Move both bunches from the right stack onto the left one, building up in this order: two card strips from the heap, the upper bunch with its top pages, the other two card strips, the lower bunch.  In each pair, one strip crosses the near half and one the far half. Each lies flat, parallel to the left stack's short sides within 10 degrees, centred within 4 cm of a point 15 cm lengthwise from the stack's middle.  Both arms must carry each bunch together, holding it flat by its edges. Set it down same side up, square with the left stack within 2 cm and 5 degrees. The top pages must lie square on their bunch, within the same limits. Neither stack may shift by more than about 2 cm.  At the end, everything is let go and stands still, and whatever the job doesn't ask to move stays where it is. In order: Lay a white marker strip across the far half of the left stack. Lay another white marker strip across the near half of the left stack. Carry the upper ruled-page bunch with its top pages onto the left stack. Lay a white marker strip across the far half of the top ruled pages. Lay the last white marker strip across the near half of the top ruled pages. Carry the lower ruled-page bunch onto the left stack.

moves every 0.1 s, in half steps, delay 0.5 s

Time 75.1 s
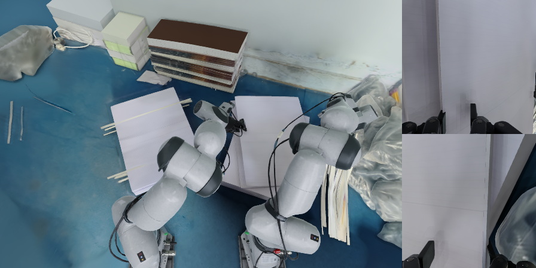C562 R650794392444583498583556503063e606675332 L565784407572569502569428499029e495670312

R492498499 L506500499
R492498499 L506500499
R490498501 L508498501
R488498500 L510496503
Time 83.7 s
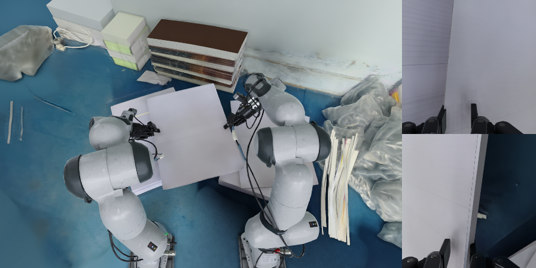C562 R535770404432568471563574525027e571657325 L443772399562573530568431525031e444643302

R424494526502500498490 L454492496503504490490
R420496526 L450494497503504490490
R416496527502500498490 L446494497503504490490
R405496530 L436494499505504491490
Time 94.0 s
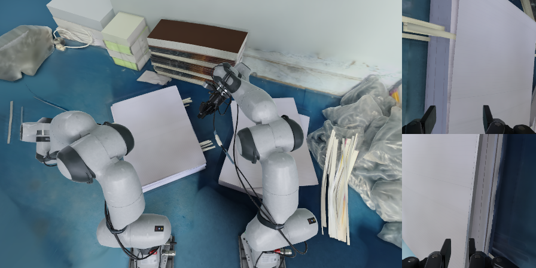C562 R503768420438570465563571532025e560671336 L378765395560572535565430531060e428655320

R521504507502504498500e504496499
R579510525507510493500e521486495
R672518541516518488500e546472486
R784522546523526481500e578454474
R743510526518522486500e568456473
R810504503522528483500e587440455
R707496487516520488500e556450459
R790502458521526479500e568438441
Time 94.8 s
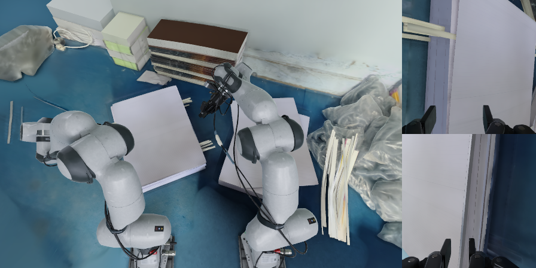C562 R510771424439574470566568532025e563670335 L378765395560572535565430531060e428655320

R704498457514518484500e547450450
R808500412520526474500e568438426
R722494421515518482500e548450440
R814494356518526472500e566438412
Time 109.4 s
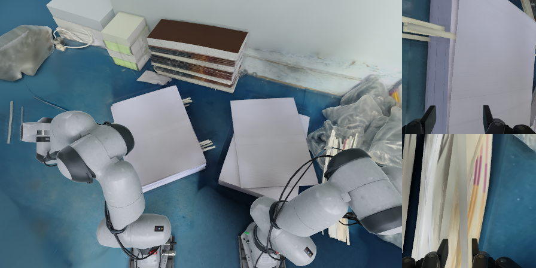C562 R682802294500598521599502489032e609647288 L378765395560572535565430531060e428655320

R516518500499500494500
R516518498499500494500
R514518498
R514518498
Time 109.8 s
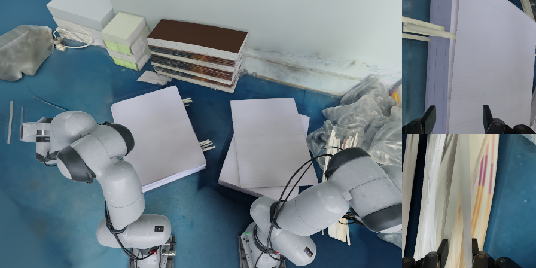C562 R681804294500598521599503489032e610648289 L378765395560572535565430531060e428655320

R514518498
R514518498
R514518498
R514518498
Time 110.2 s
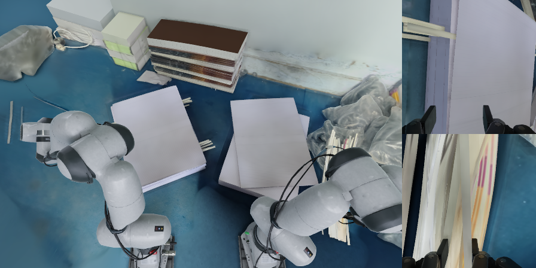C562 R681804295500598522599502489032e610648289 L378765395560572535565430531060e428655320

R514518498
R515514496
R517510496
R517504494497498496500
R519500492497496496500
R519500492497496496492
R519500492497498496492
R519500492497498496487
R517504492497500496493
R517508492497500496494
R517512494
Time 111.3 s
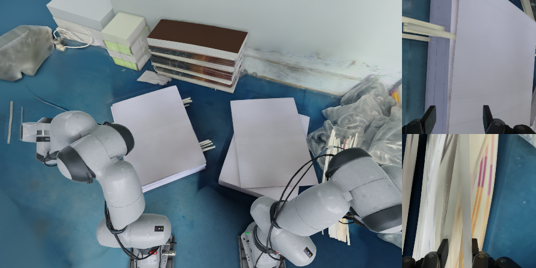C562 R681804295500598522599502490030e610648289 L378765395560572535565430531060e428655320

R517514494
R517516494
R517516494
R517516494
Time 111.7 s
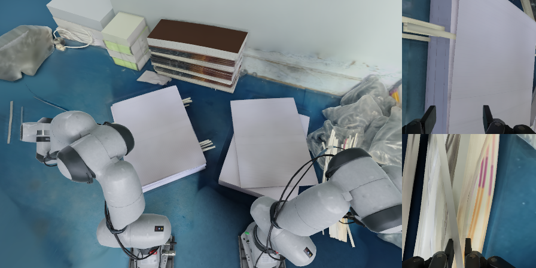C562 R682804295500598522600502490017e610648289 L378765395560572535565430531060e428655320

R517516494
R517516494
R517516494
R517516494
R517516494
R517516494
R515512496
R511508495
R507496495
R501484494
R501464492
R498446488
R487428506499500496500
R472414527503498496500
R456416555504494497507
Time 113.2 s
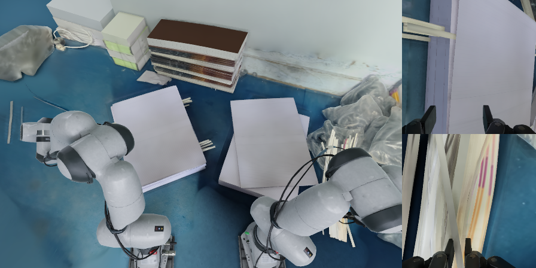C562 R682804295500598522600502491017e610648288 L378765395560572535565430531060e428655320

R444420573506492497507
R439428577508492499506
R437434576508492499506
R438436574506492499506
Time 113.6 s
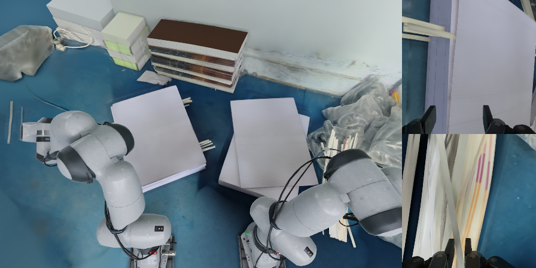C562 R682798293500598518600501492017e605645285 L378765395560572535565430531060e428655320

R440436575506492499506
R454450556506494499500
R459454551506496499504
R464458544504496499500
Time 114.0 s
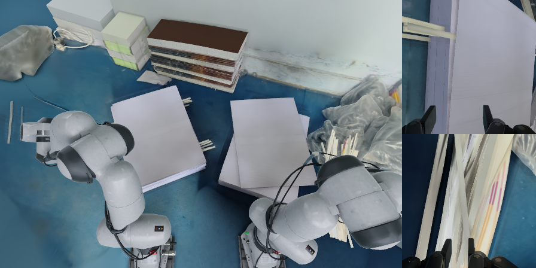C562 R676789303500598518600501498024e596641279 L378765395560572535565430531060e428655320

R466460542
R468462542504496499500
R471466536
R476472529
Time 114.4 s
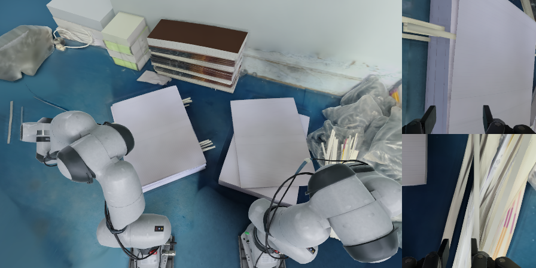C562 R669783312499598519600501502031e588639273 L378765395560572535565430531060e428655320

R479474523504498499500
R481476520
R481476520
R481476520
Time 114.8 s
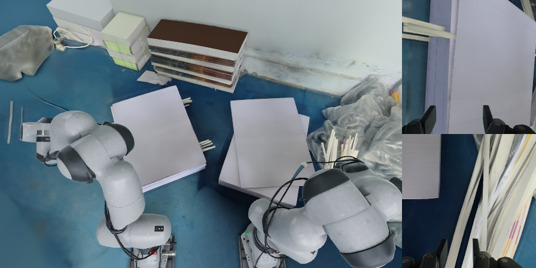C562 R666779317498598519600501505034e585638270 L378765395560572535565430531060e428655320

R481478522502498498500
R483480518
R486482514
R489486509
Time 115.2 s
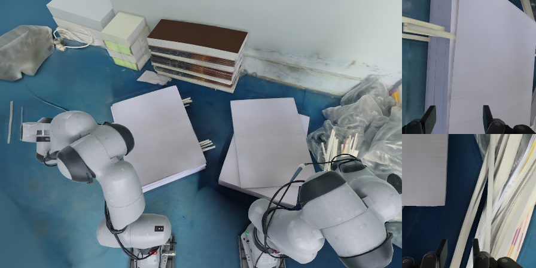C562 R664778319498598519600501506034e583638269 L378765395560572535565430531060e428655320

R491486507
R491488505
R491488505
R491488505
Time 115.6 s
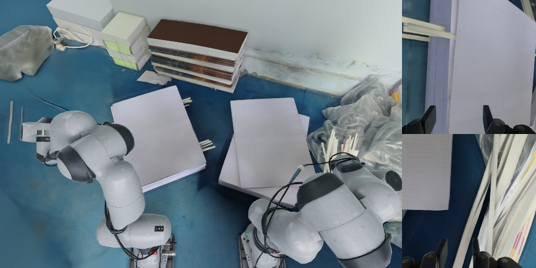C562 R663776321498598519600500507034e582638268 L378765395560572535565430531060e428655320

R494490503
R496494501
hold
hold
R502504498
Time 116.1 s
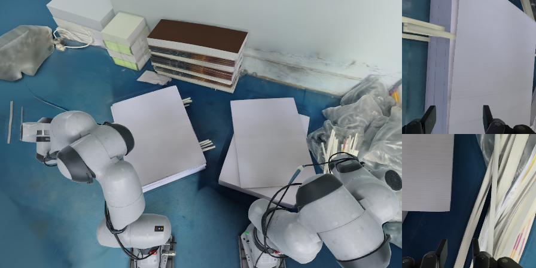C562 R662776322499598520600500507034e581638267 L378765395560572535565430531060e428655320

R504504499
R504502499
R504502499
R504502499
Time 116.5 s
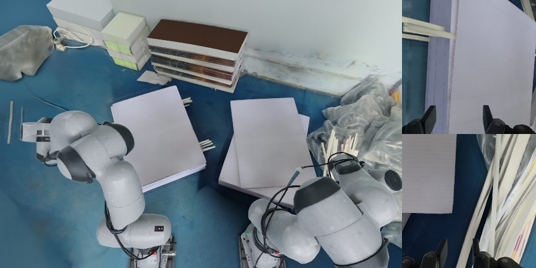C562 R661774322499598521600500507034e579638266 L378765395560572535565430531060e428655320

R504502499
R504502499
R504502499
R504502499
R504502499
R504502499
R504502501
R504502501
R504500501
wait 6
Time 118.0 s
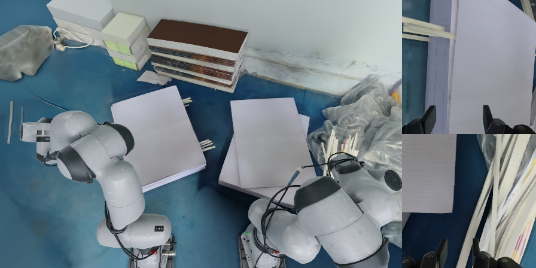C562 R662775322499598520600500507034e580638266 L378765395560572535565430531060e428655320

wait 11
R510508499
R522514501500502500500
R550526507500504500500
R573536512502506500500
R571536512
R571546513
R562550516
R554548519501500496500
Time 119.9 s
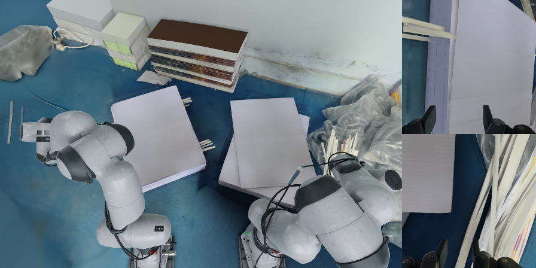C562 R662775322499598520600500506034e581638267 L378765395560572535565430531060e428655320

R542548518
R530544516
R522538513
R517530512
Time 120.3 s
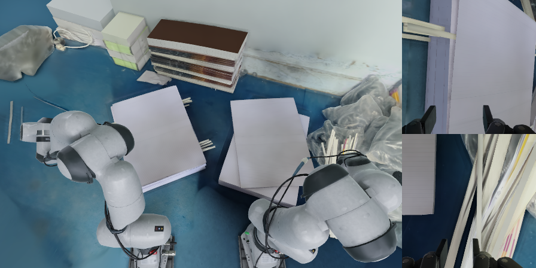C562 R671780323498598521600502503034e589639276 L378765395560572535565430531060e428655320

R515526512
R515518512
R513518512501498494500
R510518513501498494500
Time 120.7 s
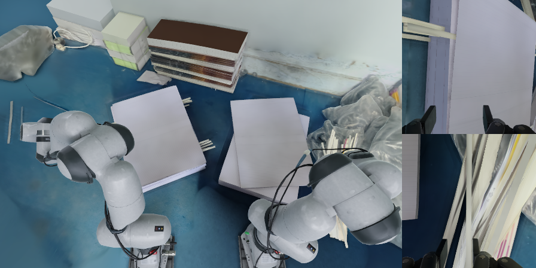C562 R674786325497598520600502502034e595641283 L378765395560572535565430531060e428655320

R508518513501498494500
R509514511501498494500
R511510510501498494500
R513506508503500494500
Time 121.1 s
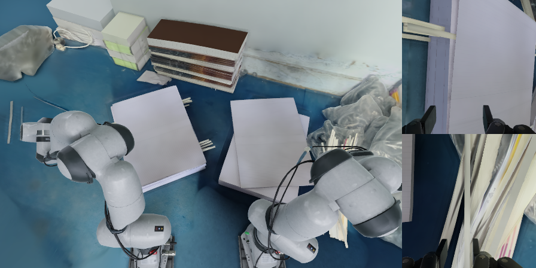C562 R675789325497598520600503503034e597642286 L378765395560572535565430531060e428655320

R513504506503500494500
R511504506503500494500
R511504506501498494500
R510504503
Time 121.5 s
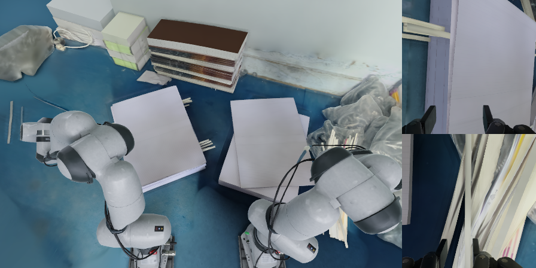C562 R674791326497598519600503503034e598643287 L378765395560572535565430531060e428655320

R506502503
hold
hold
hold
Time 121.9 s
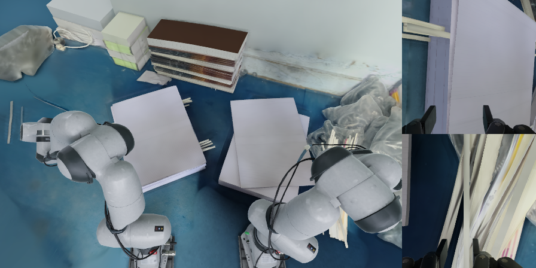C562 R675791326498598520600502503034e598643288 L378765395560572535565430531060e428655320

hold
hold
hold
hold
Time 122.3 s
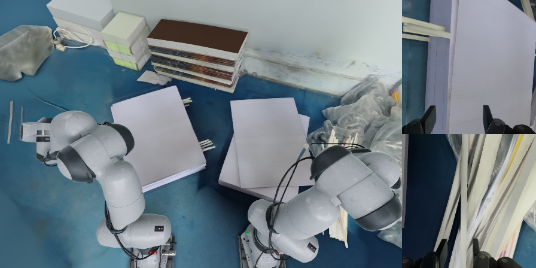C562 R676791327499598520600500503034e599643289 L378765395560572535565430531060e428655320

hold
hold
hold
hold
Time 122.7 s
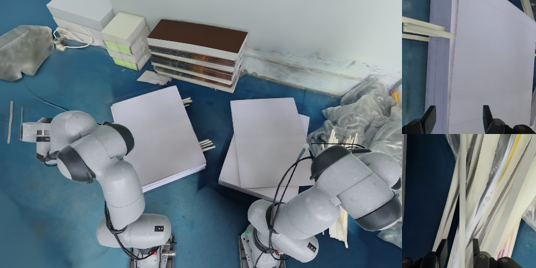C562 R676791327499598520600500503034e599643289 L378765395560572535565430531060e428655320

R496500499500502498500
R496502501499502494500
R494506503496504487500
R491512505494506481500
R487516508493508479500
R485518510491508477500
R487518510491508477500
R489520509491508477500
R493524505492506483500
R497528504494504487500
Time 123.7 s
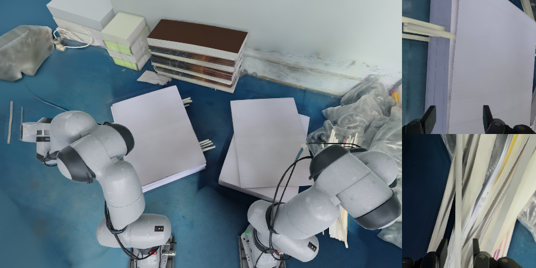C562 R677792327507598518600492503034e598643290 L378765395560572535565430531060e428655320

R502530502495504493500
R504530501497504496500
R506528499
R510524499
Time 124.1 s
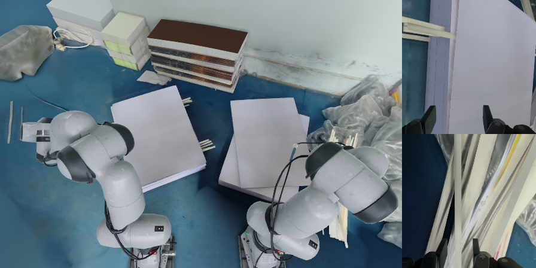C562 R676794329518597514598482500034e597644293 L378765395560572535565430531060e428655320

R512524500
R514522500
R512520502
R510520501
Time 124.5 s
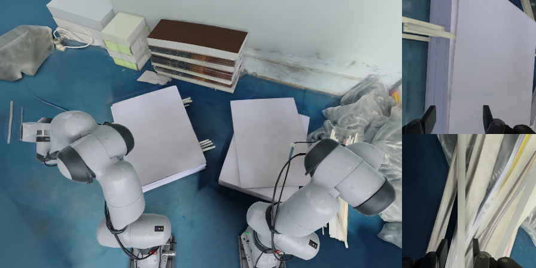C562 R675797330522597512598478500034e599646297 L378765395560572535565430531060e428655320

R508514501
R508510501
R508508501
R508506501
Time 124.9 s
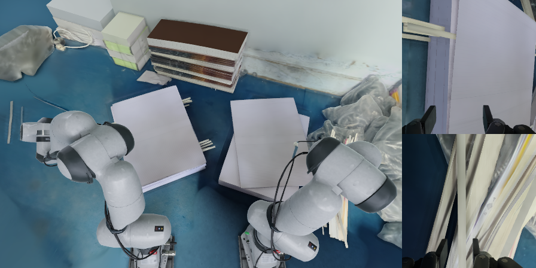C562 R676800330522597511598478499034e601647299 L378765395560572535565430531060e428655320

R506504501
R506504499
R506504499
R504504499
